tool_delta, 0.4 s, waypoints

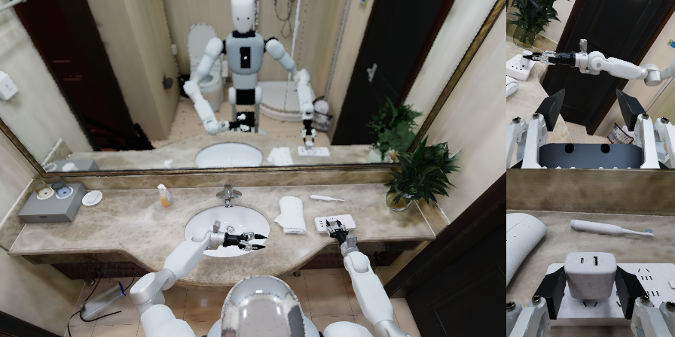R 427 1194 743, -11 34 94, 99 -1 11, 50. L 62 1100 568, 99 -11 -12, -16 -46 -87, 71. Camera 1275, 1 73 68, 100 -1 0

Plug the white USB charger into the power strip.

R495503504500500500457 L500500500500500500501
